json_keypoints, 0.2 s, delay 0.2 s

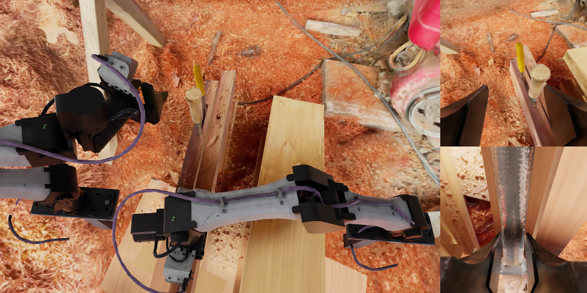R -32 88 -12, 0 -2 -100, 9 100 -2, 28. L 208 198 237, 92 -38 -14, -38 -92 1, 67. Camera -193 19 781, 44 2 -90, 7 -100 1
{"right": {"points": [-31.7, 90.7, 107.7, -34.0, 64.7, -11.8, -29.7, 112.1, -12.7]}, "left": {"points": [98.3, 243.6, 253.7, 191.7, 158.1, 237.9, 224.7, 238.1, 236.9]}}

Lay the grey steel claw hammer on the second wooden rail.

{"right": {"points": [-31.8, 91.3, 103.9, -35.3, 52.4, -15.1, -28.8, 124.3, -16.9]}, "left": {"points": [98.3, 243.6, 253.6, 191.5, 157.7, 237.9, 224.9, 238.6, 236.8]}}
